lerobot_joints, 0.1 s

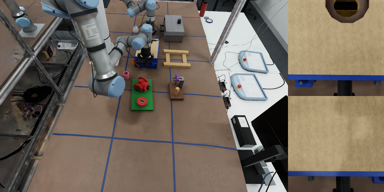R joints 30 -63 108 -96 112 -19, 381 -175 99, 0 0 -100, 100 -5 0, 22. L joints -32 -118 -106 -87 -113 26, 400 185 99, -1 0 -100, -100 5 1, 22. Camera 421 -1147 986, -3 58 -82, 100 6 1
{"right_j1.pos": 30.0, "right_j2.pos": -63.4, "right_j3.pos": 108.4, "right_j4.pos": -95.7, "right_j5.pos": 111.5, "right_j6.pos": -19.4, "right_grip.pos": 25, "left_j1.pos": -32.1, "left_j2.pos": -118.0, "left_j3.pos": -106.4, "left_j4.pos": -87.4, "left_j5.pos": -112.8, "left_j6.pos": 25.9, "left_grip.pos": 25}

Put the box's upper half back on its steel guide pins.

{"right_j1.pos": 29.9, "right_j2.pos": -63.4, "right_j3.pos": 107.9, "right_j4.pos": -95.2, "right_j5.pos": 111.4, "right_j6.pos": -19.3, "right_grip.pos": 0, "left_j1.pos": -31.9, "left_j2.pos": -117.9, "left_j3.pos": -105.9, "left_j4.pos": -87.9, "left_j5.pos": -112.6, "left_j6.pos": 25.7, "left_grip.pos": 0}
